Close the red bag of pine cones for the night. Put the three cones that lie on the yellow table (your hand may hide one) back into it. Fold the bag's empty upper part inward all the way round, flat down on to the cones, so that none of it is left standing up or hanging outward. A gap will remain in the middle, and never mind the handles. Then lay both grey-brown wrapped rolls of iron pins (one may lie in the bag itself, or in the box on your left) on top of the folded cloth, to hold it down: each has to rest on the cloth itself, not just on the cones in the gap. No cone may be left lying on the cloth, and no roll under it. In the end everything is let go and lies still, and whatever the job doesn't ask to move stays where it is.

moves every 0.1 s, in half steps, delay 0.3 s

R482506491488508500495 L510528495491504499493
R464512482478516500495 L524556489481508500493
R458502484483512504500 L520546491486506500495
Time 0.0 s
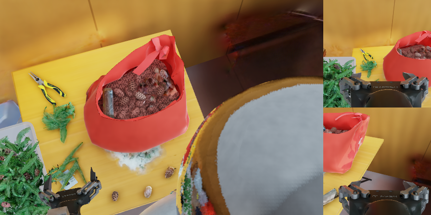C568 R571784356452560565580500560102e627681241 L439750309485558580598499519101e462674164

R459504486483514504495 L519546493487506499491e467514514
R459510483477518502500 L522562488479508499492e458522521
R457504486483512504500 L518548490484506499495
R459502490484512502495 L522546493487506499492
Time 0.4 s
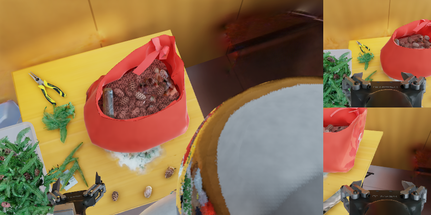C568 R566787353460569560587507550097e623683239 L444760307489567573599500515093e459676166

R459510483477518502495 L524560489481508500493
R458502487483512504500 L518548490484506499495
R460504488483512504495 L519548493484506499491e472520525
R459512483477518502500 L524560489479508499492e467526533
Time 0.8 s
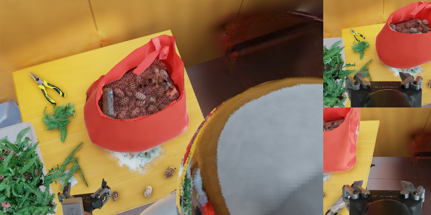C568 R558789348466578552592515537090e617687237 L448771305493576564600501510083e454681170

R460504488483514504500e484518514 L517546492486508500494
R460502488483514504495e491516521 L518548490486506500491
R461512482477514499495 L523562486479508499492
R458506487484512502500 L520548491485506497495
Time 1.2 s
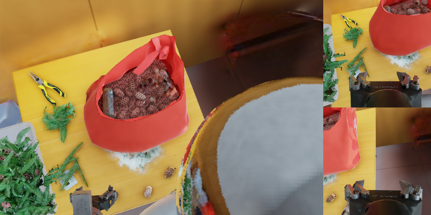C568 R551791345469584545595521525086e609693237 L452781303496583556600501505074e449686176

R460504491484512502495 L514548490486508500492e399506553
R458512477476518501495e527512565 L524562485481508500493
R466506490484508499500 L511548490484508502495
R464508486483510501495 L519550489484508499491e429508573
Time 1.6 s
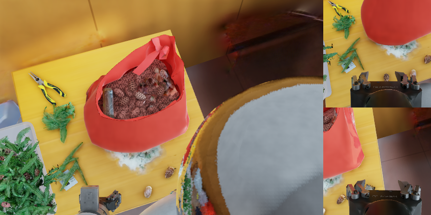C568 R545794341474590535597524510080e607696241 L458791301500589545600499501065e440689184

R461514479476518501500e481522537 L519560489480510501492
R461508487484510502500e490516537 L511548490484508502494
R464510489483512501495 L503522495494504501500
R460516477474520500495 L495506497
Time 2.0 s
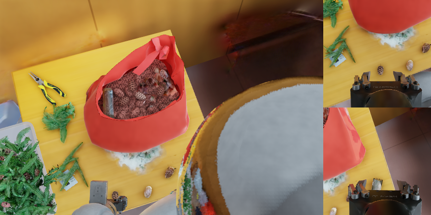C568 R537796337477595522597525495074e606700250 L462802299503594533600499495055e425691197

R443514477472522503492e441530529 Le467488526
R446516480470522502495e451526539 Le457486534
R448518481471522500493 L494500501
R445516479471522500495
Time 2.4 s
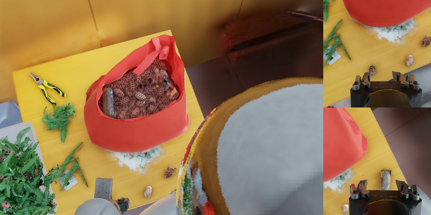C568 R529798333478597509595523479068e597705255 L463805298503595531600498494053e420692204

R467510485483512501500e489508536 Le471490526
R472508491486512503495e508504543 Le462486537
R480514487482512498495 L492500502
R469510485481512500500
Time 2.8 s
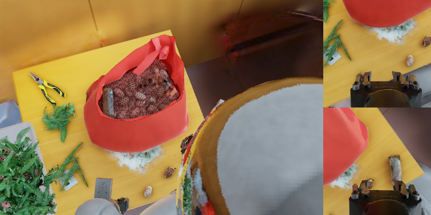C568 R518801328477597494591519462061e587709261 L463805298504595531600498494053e416690207

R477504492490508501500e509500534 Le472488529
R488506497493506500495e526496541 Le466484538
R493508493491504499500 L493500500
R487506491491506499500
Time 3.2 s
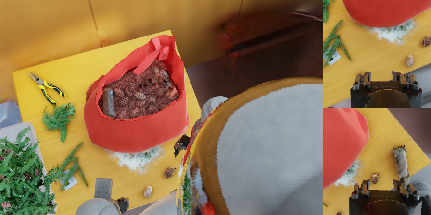C568 R513803326476596485587515453057e586710267 L463805298503595531600498493053e413689210

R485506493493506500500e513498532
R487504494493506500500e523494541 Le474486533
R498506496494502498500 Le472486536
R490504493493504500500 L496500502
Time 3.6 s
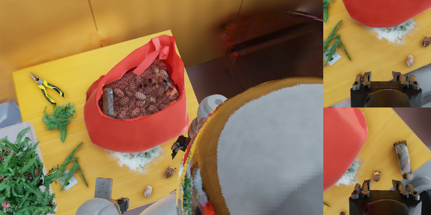C568 R510804324474595480585512448053e587710272 L463805298503595531600499493053e409687214

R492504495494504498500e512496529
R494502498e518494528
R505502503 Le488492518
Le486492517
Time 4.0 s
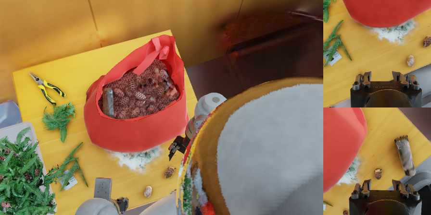C568 R509805323475594476583509445053e590709278 L462805298503595531600499493053e406686217

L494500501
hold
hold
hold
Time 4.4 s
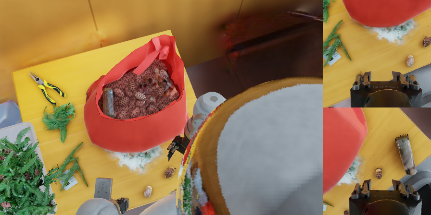C568 R509805323475594476583508446053e591709280 L462805298503595531600499493053e406685219

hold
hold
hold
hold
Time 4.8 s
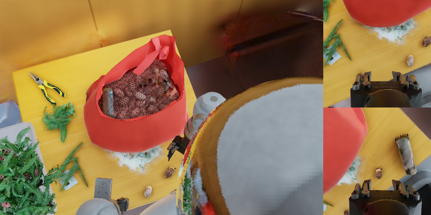C568 R509805323475594476583508445053e591709280 L462805298503595531600499493053e405685219

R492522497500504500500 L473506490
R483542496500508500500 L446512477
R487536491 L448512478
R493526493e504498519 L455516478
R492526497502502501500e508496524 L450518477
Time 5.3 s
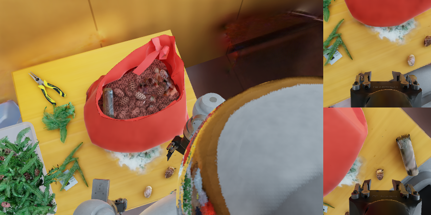C568 R508809323474594477582509443053e590709281 L457806296503595531600499493053e403683218

R499522497 L449516476e480476501
R498520492 L476522489e492494512
R493522496 L497528505
R493524493 L497532508
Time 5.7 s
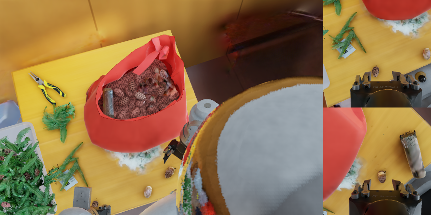C568 R506814322474594478581509442053e589709283 L446809292502595531600500494053e400678217

R494524491e495498518 L501532510
R496514495e501496520 L502532511
R503506499 L502532511
R502502501500500500460 L501520506500500500460
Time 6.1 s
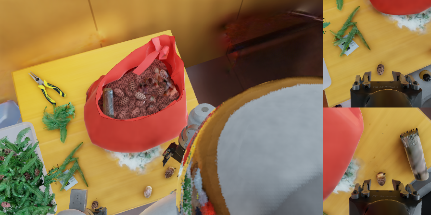C568 R504818321473594478581509442053e588709284 L446815293503595531600499493053e400680219

R500500500500500500460 L501506503500500500460
R500500500500500500469 L503500499500500500469
R500500500500500500487 L504500500500500500487
R500500500500500500488 L504500500500500500492
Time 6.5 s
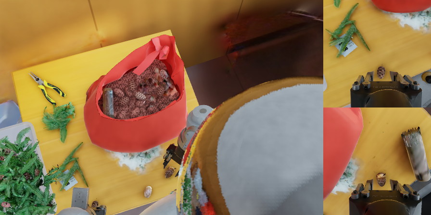C568 R505819321474594478581509442023e588709286 L446819295502595531600499494023e402682221

R500500500500500500488 L507500500498502499492
L504500500500500500492
R505470510 L503470502
R509440520 L504440498
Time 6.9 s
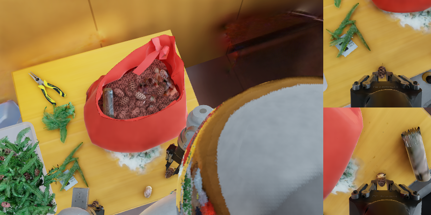C568 R505819321474594478581509442023e589708286 L446819295502595531600500493019e401681220

R508424532 L501424503
R507424530 L505424503
R502456518e521490516 L506454502
R499486509e510494514 L506484502
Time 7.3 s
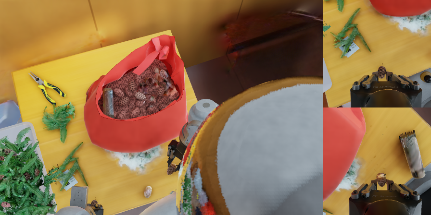C568 R506809324474594477581508442023e591708286 L445810294502595531600500494019e399678219

hold
hold
hold
hold
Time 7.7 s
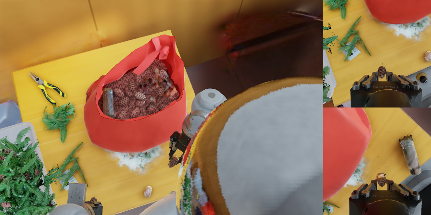C568 R507804326474594478581509442023e595706288 L446804295502595531600500494019e397675218

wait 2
R495472511508492498490
R492444523517482499490
R488444526518484502490
R492446523519484500490
R495440523520480499490e525484531 Le492494512
R490446522516482501490e524482537 Le491492513
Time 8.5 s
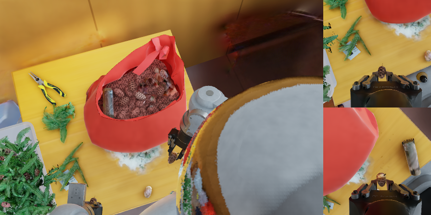C568 R506796330475596484585513450023e597705290 L446804295502595531600500494019e396675218

R494446524517482499490 L498500503
R494440524520480499490
R489446521518484502490
R492446523518484502490e518480535
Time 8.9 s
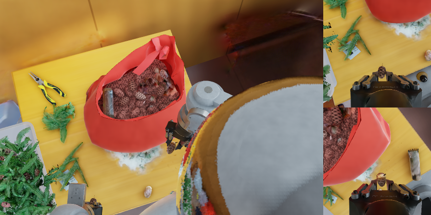C568 R505785334478597493591518463023e601702295 L446804295502595531600500494019e396674219

R495440526520480499490e520474546
R494448524517484499490
R490452527519482500490 Le491492513
R490448537524476499490 Le491492513
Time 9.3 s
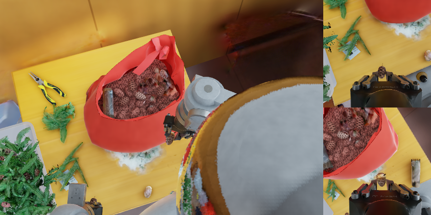C568 R504774339478598503595522478023e604699301 L446804295502595531600500494019e395674220

R483450551523478498490e502474552
R482460557517484499490e496474557
R487468556514488500490
R486492558513488499490
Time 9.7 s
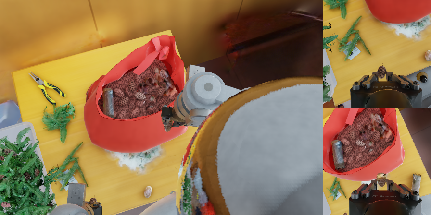C568 R501764346477596514597524495023e605696308 L446804295502595531600500494019e395673221

R481508566513486499490
R483514567513488499490
R482534553508494498490
R482556539e474498521 Le493494510
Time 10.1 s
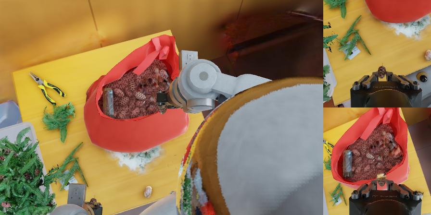C568 R497761359475595521597524507023e603693316 L446804294502595531600500494019e395673221

R483564530e474500519 Le494494513
R491558528 L507478522501500498490
R490554515 L519458541499496497490
R492554509 L525446557502496497490
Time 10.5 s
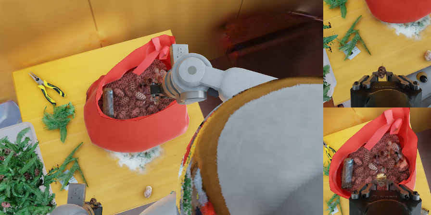C568 R493769368475594524597523510023e598692319 L446804295502595531600500494019e394673223

R495534504 L524464537
R500526504 L522466533502498497490
R497528505 L524458540501496498490
R498534503 L531444558505496496490
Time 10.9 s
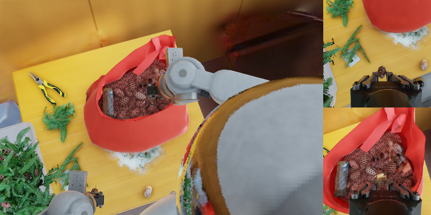C568 R492779370475594524597523510023e594694320 L449796302503595531600498496019e394673225

R497522501 L525464535e492494531
R500510500500500500514 L519466534501498498490e492492535
R498502499500500500511 L520458539499496497490
R503502499501500498508 L532446554503496495490
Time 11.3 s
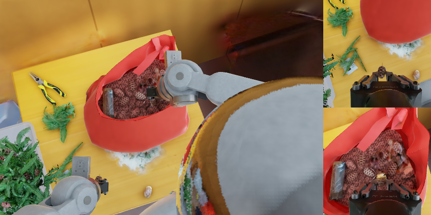C568 R491784371475594524597523510023e592694320 L453788310504594533600497499019e394674228

Re502494508 L520466535
Re502492511 L520466532
L521458537499496497490e494492546
L530444557503496495490e495490556
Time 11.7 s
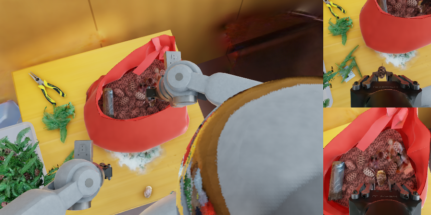C568 R491784371475594524597523510033e592694320 L456780318504594533600495501019e393673234

L519466534
R502454497 L525460542501498498490
R507406493 L534442562501494498490
R500400507502496504500 L539440583505494496490e510498576
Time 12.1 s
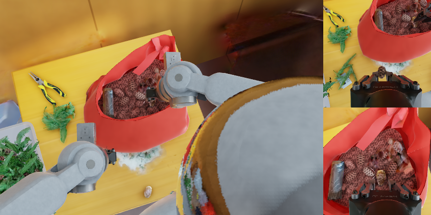C568 R491784371476594524597523510033e593693321 L459772326505594534600494504019e394673242

R499422513503494502500 L533462567e508490576
R506438516504496500500 L523474560500496500490
R501460510 L517486537
R505478515506490499519 L518498542
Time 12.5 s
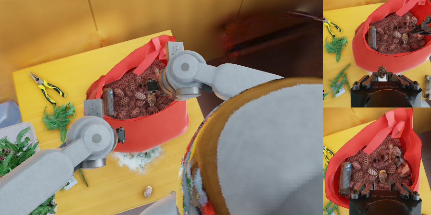C568 R493768371476594524597522512033e597690323 L466762339505594534599492508019e396675251

R505486518508480498519 L522508555500498500490e516490563
R506484528513478499512e524462530 L529506566501496498490e520488572
R506492516508488498500e518466528 L510506540
R507496522508486498516 L508528529
